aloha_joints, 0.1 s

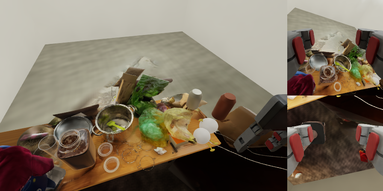R joints -34 72 -116 116 72 -148 -113, 331 -438 418, -3 -2 -100, 0 -100 2, 106. L joints 7 -43 -58 -117 54 -62 158, 341 490 710, 94 -1 -35, 11 -94 33, 105. Torso joints 441. Base. Head 0 43. Camera 78 0 932, 73 0 -69, 0 -100 1
[0.130, -0.756, -1.017, -2.047, 0.935, -1.079, 2.752, 0.99, -0.597, 1.249, -2.017, 2.020, 1.252, -2.584, -1.973, 1.00, 0.441, 0.000, 0.000, 0.000, 0.000, 0.749]

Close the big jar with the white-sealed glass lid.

[0.130, -0.756, -1.017, -2.047, 0.935, -1.078, 2.752, 1.00, -0.597, 1.249, -2.017, 2.020, 1.252, -2.584, -1.973, 1.00, 0.441, 0.010, -0.002, -0.007, 0.000, 0.749]
